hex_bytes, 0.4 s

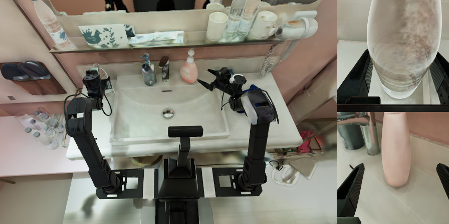R 185 723 652, -78 1 62, 62 0 78, 88. L -370 747 656, -13 37 92, 99 0 14, 61. Camera 879, -1 86 51, 100 1 0

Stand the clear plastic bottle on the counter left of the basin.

8008008008008008002158038037FC80E7DC804CDE
